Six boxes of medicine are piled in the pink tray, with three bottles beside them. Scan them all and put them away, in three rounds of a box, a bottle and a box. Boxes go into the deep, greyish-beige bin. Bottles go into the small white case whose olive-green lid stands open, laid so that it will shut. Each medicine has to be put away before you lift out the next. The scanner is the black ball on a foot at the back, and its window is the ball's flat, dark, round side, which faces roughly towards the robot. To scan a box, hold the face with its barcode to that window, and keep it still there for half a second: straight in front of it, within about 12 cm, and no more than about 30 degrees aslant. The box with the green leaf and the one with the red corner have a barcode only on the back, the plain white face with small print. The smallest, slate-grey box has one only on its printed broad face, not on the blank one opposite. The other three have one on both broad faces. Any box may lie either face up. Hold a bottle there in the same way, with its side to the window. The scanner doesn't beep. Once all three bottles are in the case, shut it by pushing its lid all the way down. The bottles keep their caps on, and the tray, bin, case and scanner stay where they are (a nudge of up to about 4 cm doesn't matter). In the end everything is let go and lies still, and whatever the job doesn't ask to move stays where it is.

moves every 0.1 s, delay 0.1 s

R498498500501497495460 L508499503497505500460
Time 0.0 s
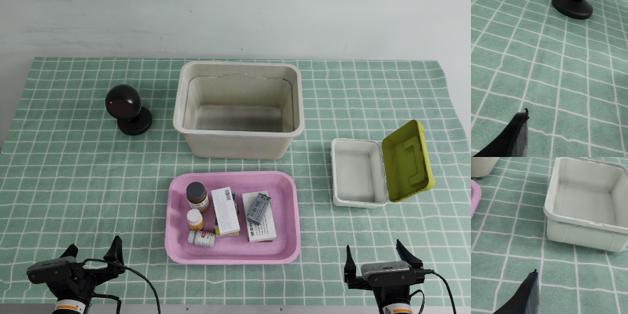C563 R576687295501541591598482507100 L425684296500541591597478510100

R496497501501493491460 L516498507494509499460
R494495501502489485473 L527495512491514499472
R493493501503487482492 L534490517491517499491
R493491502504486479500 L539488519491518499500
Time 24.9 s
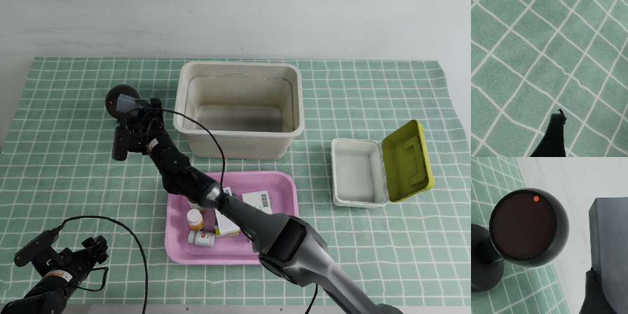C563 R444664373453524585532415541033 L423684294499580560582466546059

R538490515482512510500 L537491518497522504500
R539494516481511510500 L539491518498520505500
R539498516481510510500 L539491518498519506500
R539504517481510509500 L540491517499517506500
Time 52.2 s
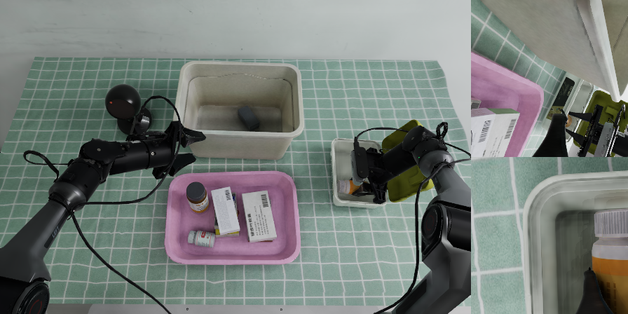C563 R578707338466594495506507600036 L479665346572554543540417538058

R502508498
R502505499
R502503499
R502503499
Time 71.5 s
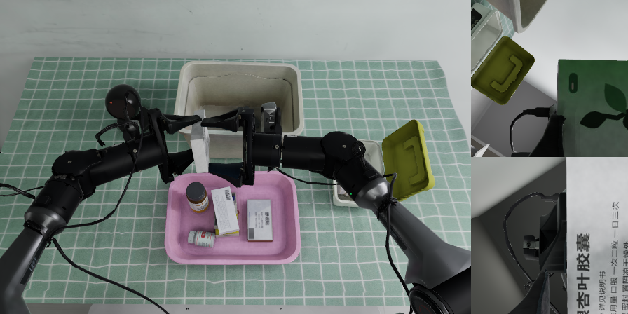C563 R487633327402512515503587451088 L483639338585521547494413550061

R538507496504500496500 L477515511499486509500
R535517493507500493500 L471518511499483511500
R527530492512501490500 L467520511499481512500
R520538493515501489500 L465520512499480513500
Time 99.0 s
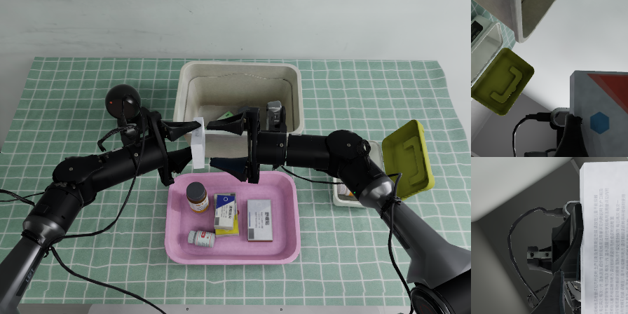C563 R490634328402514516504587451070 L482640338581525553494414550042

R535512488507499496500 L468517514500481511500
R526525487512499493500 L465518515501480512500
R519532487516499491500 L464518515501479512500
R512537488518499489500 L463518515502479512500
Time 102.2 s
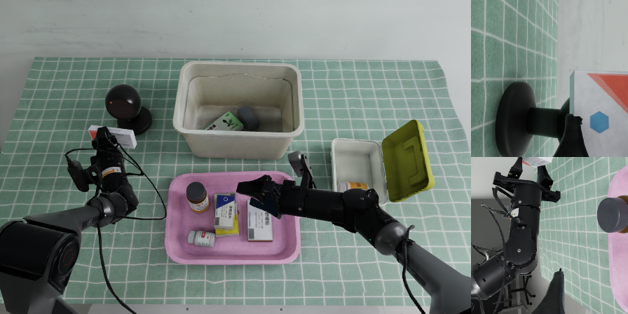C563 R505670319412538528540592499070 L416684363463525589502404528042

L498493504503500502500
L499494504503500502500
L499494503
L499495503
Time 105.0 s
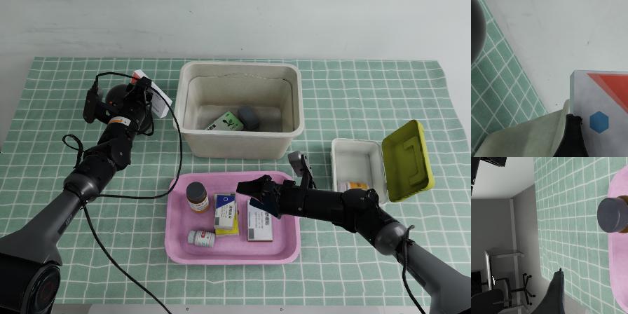C563 R505670319412538528540592499070 L448654379513530594548415520042

L545509509494520518500
L542511508493519518500
L538512506494519518500
L536512506494519518500
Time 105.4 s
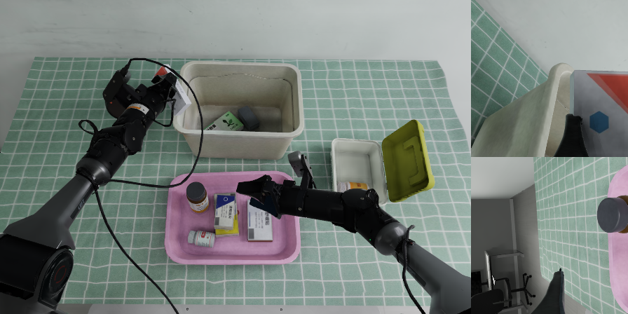C563 R505670319412538528540592499070 L461655383525538589566426513042

L535513505495519519500
L534513505495518518500
L534514503495518518500
L532515502495518519500
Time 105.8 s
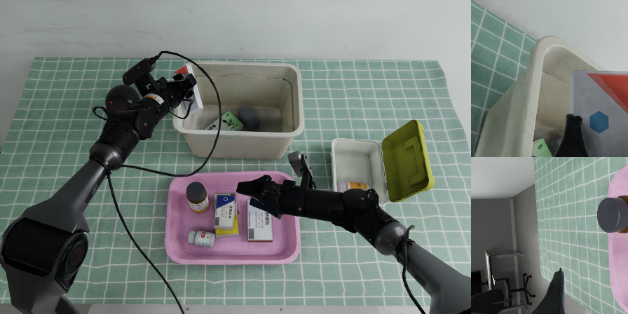C563 R505670319412538528540592499070 L471659387533548581581441501042

L531515501495518519500
L530516501495518519500
L529517500495518519500
L529518499495519519500
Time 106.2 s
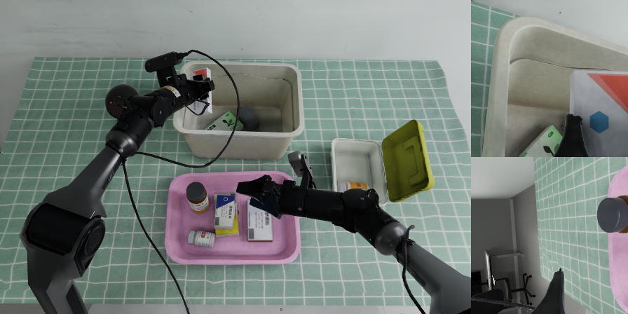C563 R505670319412538528540592499070 L480663389537558573590459487042

L528519498495519519500
L528519497495519519500
L526521497495519519500
L525523497495519519500
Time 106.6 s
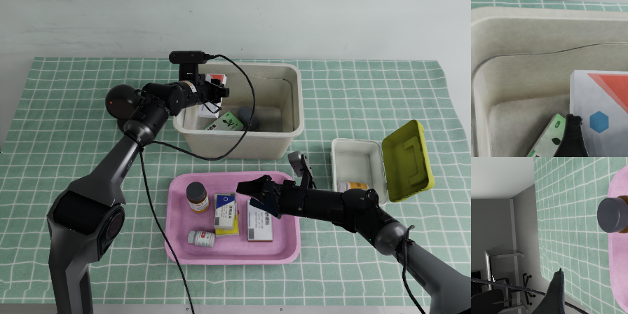C563 R505670319412538528540592499070 L488669391538568563592477470042

L522529497495519518500
L520533496495520517500
L516537495494520516500
L512539495494520514500
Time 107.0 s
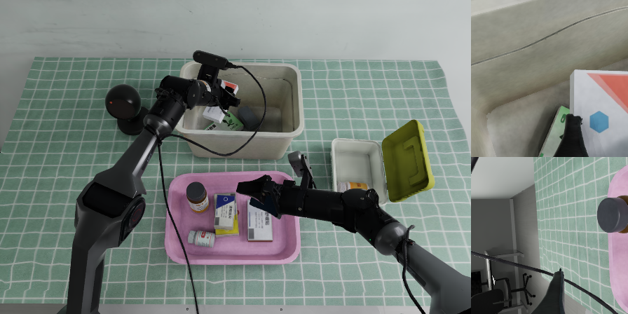C563 R505670319412538528540592499070 L494679392535577553588493452042

L508538493494518511500
L505537492494516509500
L505523492496511505500
L504519492496508503500
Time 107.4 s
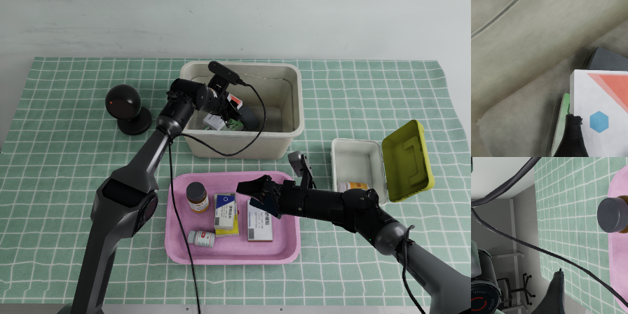C563 R505670319412538528540592499070 L496692391533584543577502437042

L502516493496507501500
L501516493496506501500
L501517493496505501500
L501515493497503500500
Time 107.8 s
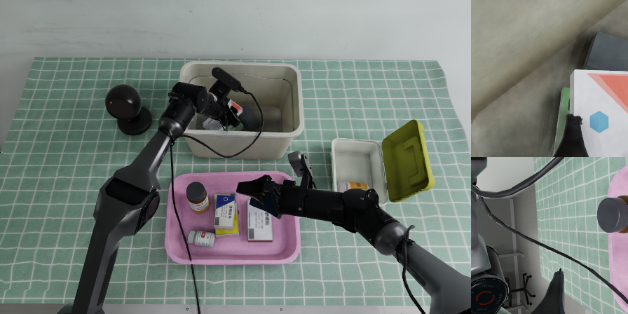C563 R505670319412538528540592499070 L496697391534585540573503432042

L502514494497502499500
L503511495
L503504497
L503505497
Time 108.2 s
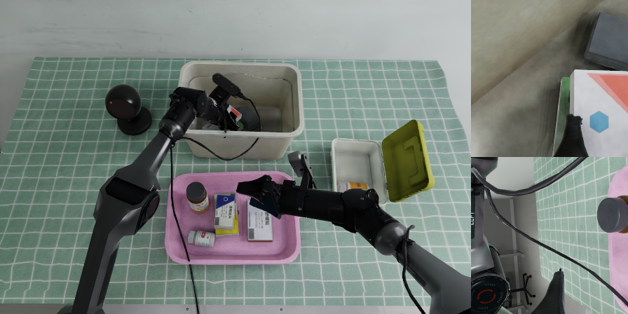C563 R505670319412538528540592499070 L495702390533587537572502430042

L503506497
L503508497
L503506497
L503503496
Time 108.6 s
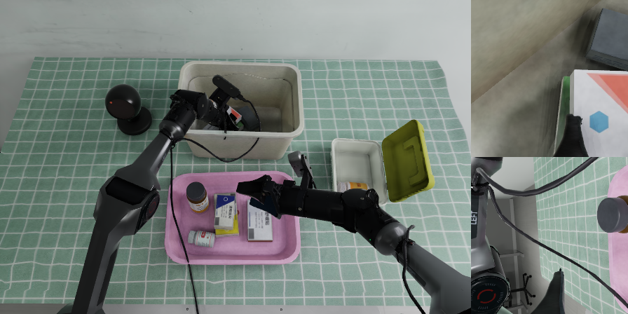C563 R505670319412538528540592499070 L495704390534586537572502430042

L503502496
L503500496
L503499497
L503499497
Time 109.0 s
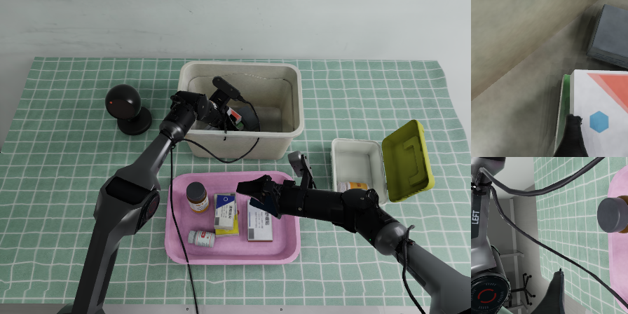C563 R505670319412538528540592499070 L495705390534586537572502430042

L502499497
L502499497
L501499498
L500498499
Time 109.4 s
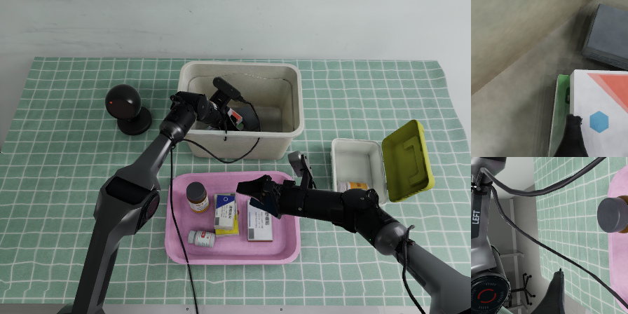C563 R505670319412538528540592499070 L496705389535586536571501430042

L500498499
L500498499
hold
L500498499
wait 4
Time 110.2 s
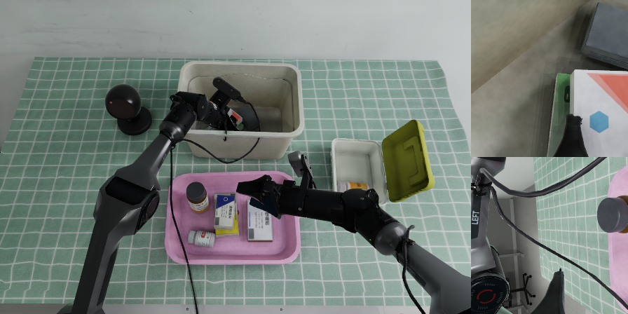C563 R505670319412538528540592499070 L496705389535586536571500430042

hold
hold
hold
R502500500504497498500 L500500500500500500533
R504501501508493496500 L500500500500500500533
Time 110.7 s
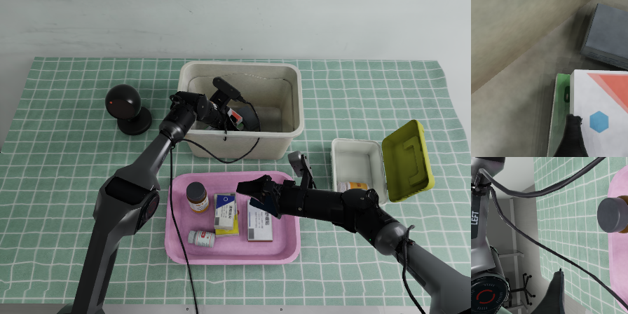C563 R505670318412538528540592499070 L496705389535586536571500430048

R506501501514489494500 L500495500500500500520
R507501503518486493500 L500491500
R508502504519484492500 L501482500
R508504504519483491500 L501475502
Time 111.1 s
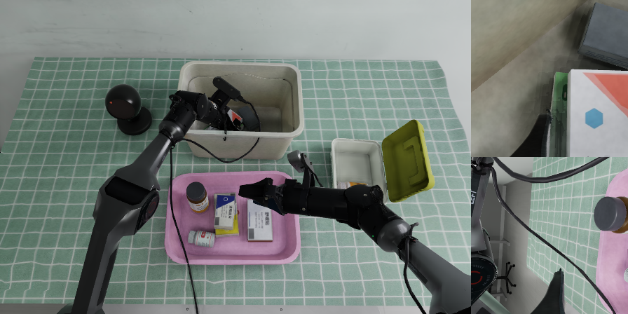C563 R507670318412540524544588516070 L496704389535587535571500430074

R509505504519483491500 L502470503503498498500
R509505504519483491500 L502468504504497498500
R509505504519483492500 L501468503505497496500
R509505504519483492500 L500464502505497495500
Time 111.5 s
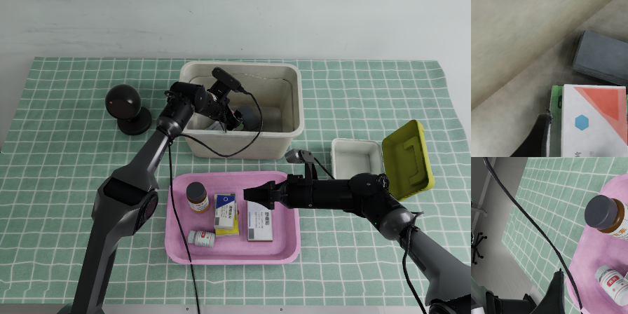C563 R510670319412544517547578542070 L497694389537585538572500430074

R510505504519484492500 L498462498505496495500
R510505504518484491500 L497461496504495494500
R510505505517484492500 L495463490502494494500
R510505505516485492500 L494464486502493495500
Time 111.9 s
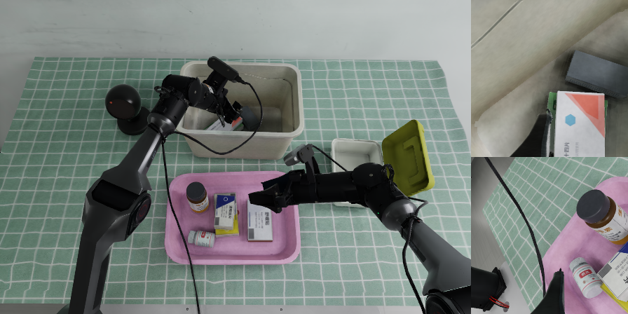C563 R512670320413549511544562565070 L496682388539582542574500432074

R507505504511490495500 L492468481501491497500
R504504502505494497500 L493470477500490499500
R502503502501497498500 L492475474500489501500
R502502503 L494477471501489501500
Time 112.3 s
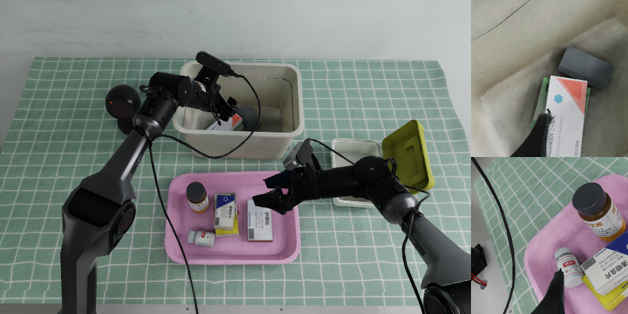C563 R514671321415552508539552576070 L493671380538581545580497440074

R502502503 L494482468501489502500
R502503502 L493484467501488502500
R502502502 L492489466501488502500
R501501501 L492493465501489503500
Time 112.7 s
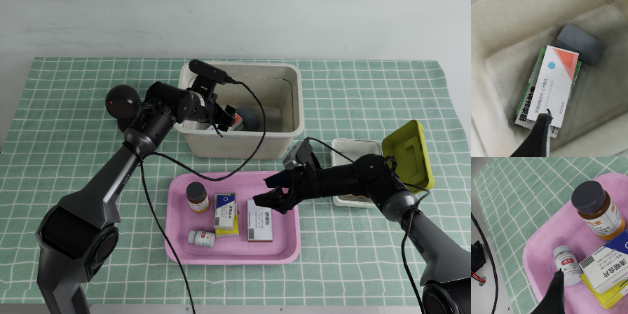C563 R514671321415553507539552576070 L490664368530582548586498450074

L491499465501490503500
L492503465500491502500
L491507466500491502500
L492510467499492501500
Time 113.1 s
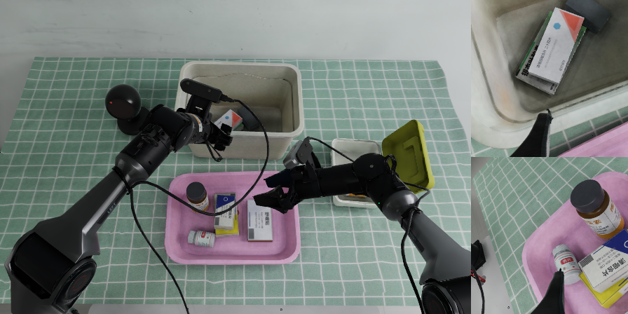C563 R514672321415553507539552576070 L486664355521584550591501460074

L492512468499493501500
L491514468499493500500
L491515468499494500500
L491515469499494500500
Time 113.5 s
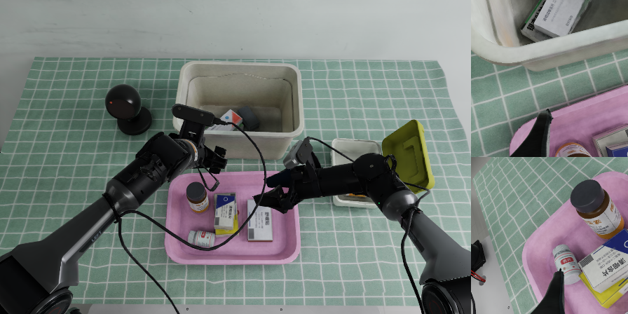C563 R514672321415553507539552576070 L482668342515586548595501467074

L495510480501497500500
L497508483501497500500
L497508485
L497509484501498500500
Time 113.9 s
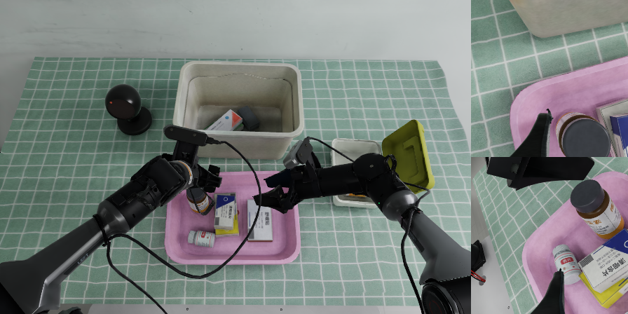C563 R514672321415553507539552576070 L478672333513587547596501472074

L498507489
L499505492501498500500
L500504493
L500504494
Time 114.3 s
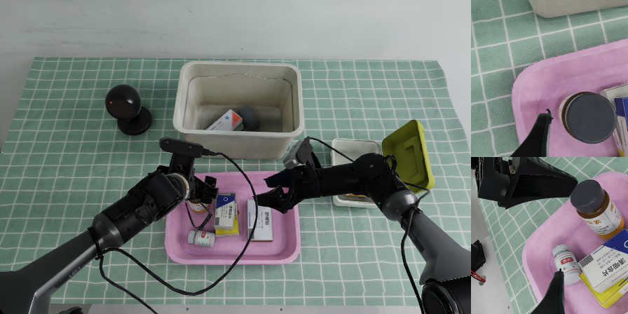C563 R514672321415553507539552576070 L477674328511588547597501475074

L500504494
L500503496501500500500
L501503496
L501503496501499500500
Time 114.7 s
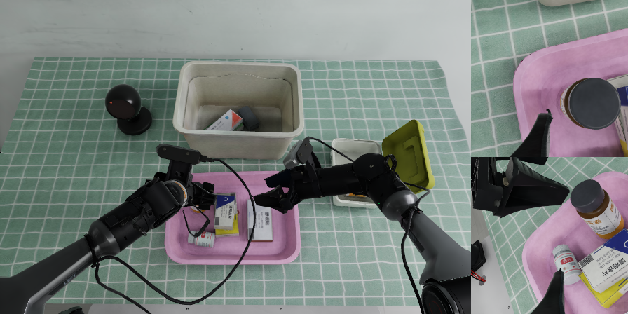C563 R514672321415553507539552576070 L475675326510588546597501476074

L501503497
L502501500
L502500501
L502500502
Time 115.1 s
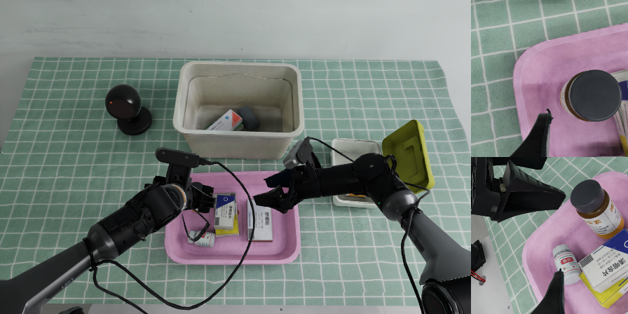C563 R514672321415553507539552576070 L475676324510588546597501477074

L502500502
L502500502
L502501502
L502501502
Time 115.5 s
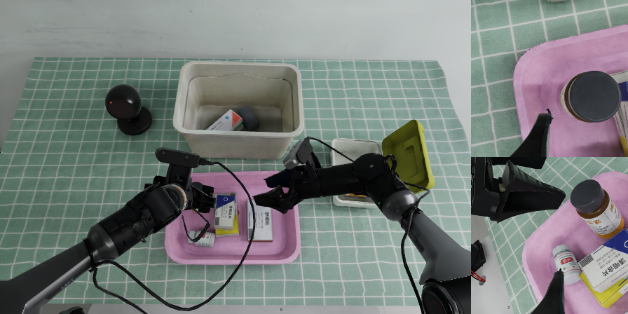C563 R514672321415553507539552576070 L475676324510588547597501477074

L501501501
hold
hold
hold
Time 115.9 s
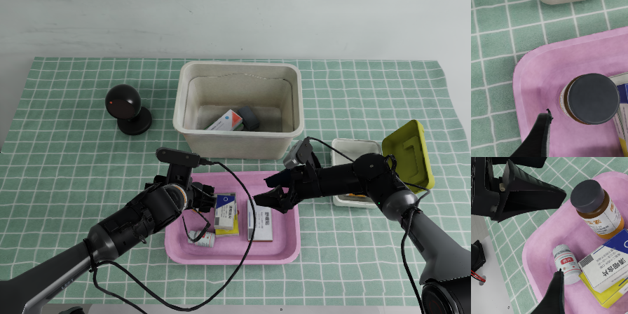C563 R514672321415553507539552576070 L475675324510587548597501477074

hold
L500507501500505500500
L500512502500510500500
L500519503500516500500
L500523504499518500500
L502528506500517500500
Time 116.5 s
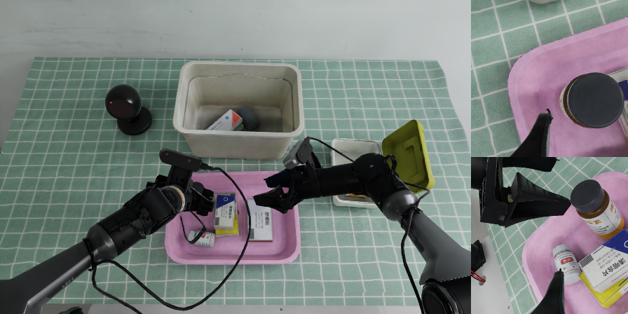C563 R514672321415553507539552576070 L476680325515587546594502465074

L503531508500514500500
L503523506500508499500
L503520506500503499500
L503518507
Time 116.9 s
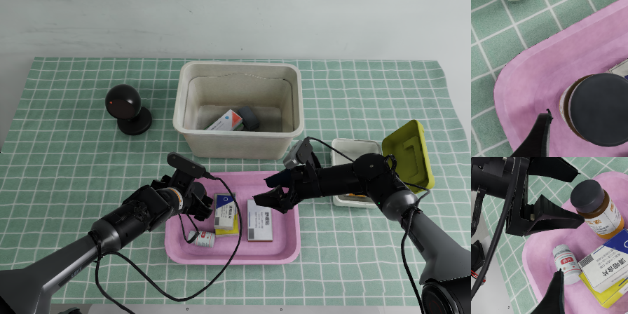C563 R514672321415553507539552576070 L477689326522587543587502451074

L502518507
L500513505
L499510505
L499510505
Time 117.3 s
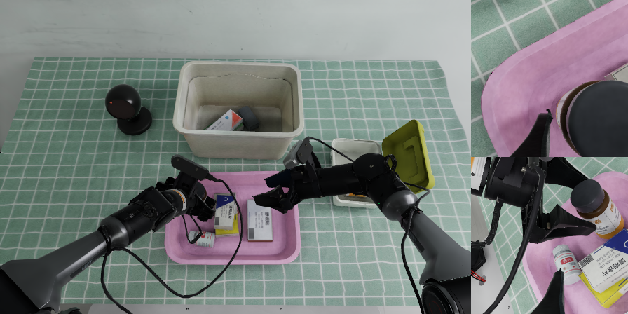C563 R514672321415553507539552576070 L478694327523587543587501451074

L499510505
L499508504
L499508504
L499509504
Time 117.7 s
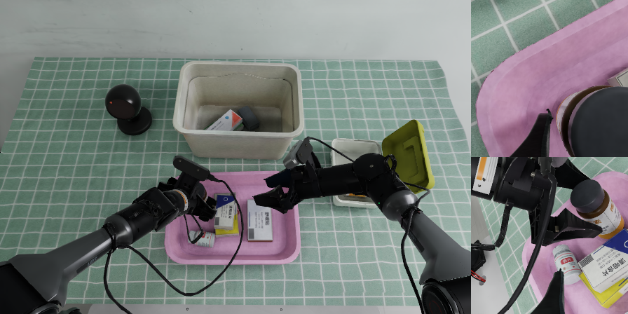C563 R514672321415553507539552576070 L478696328523587543587501451074

L499510504
L498507503
L497504503
L497502502
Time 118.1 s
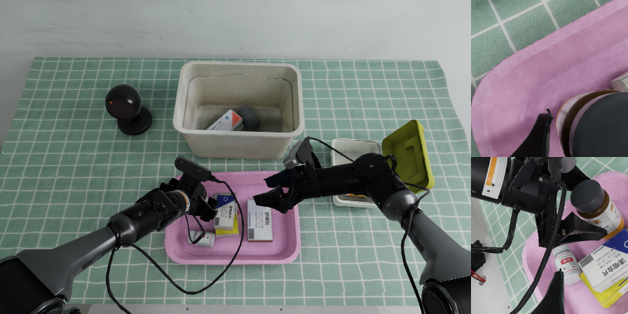C563 R514672321415553507539552576070 L479698329523587543587501451074

L497502502
L497502502
L497502502
L498501501
hold
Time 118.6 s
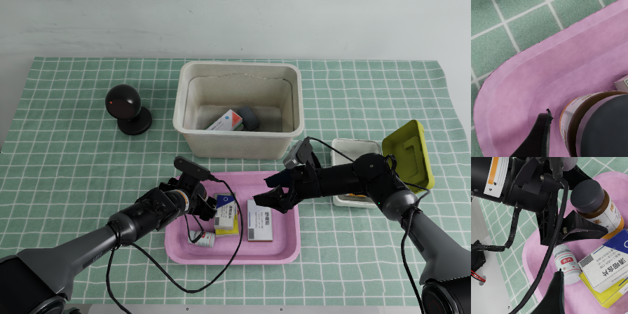C563 R514672321415553507539552576070 L478699329523587543587501451074

hold
hold
L500500500500500500469
L500500500500501500469
L500500500500501500482
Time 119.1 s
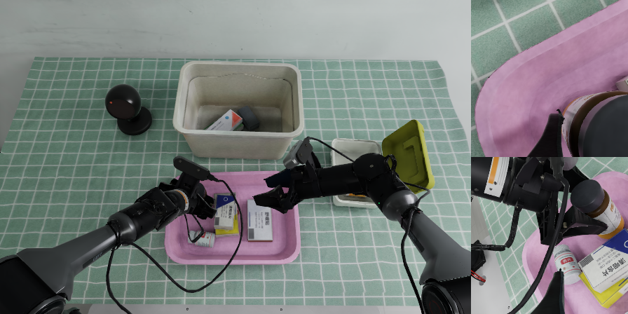C563 R514672321415553507539552576070 L478699329523587543588501452055

L500500500500500500495
L500500500500500500495
L500500500500500500495
L500500500500500500505
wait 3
L500490500
L500480499
L493470504499498499500
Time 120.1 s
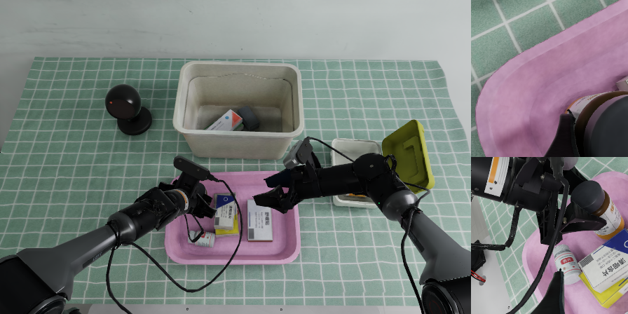C563 R514672321415553507539552576070 L478699329522588543587501451049

L488460509499497498500
L481458516499496496500
L476461519498495496500
L472468520497494495500
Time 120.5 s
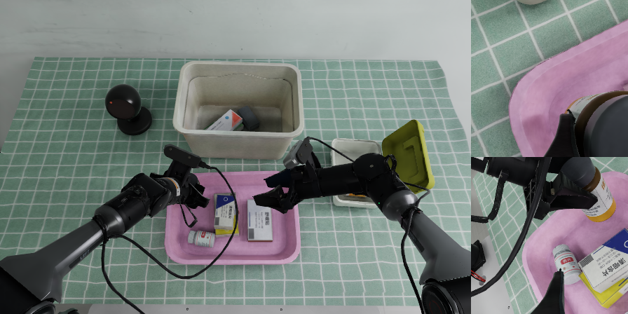C563 R514672321415553507539552576070 L473690333521589541589499455049

L470472521496494495500
L468477521496495495500
L468481522496495494500
L467488521496495494500
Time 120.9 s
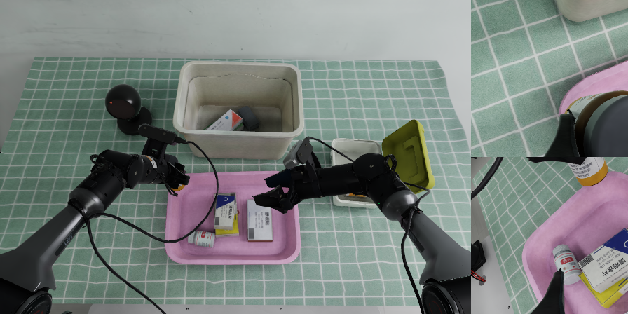C563 R514672321415553507539552576070 L462683341522590538593493463049

L467491521495495494500
L467492521496496494500
L467492521496496493500
L467493521496496493500
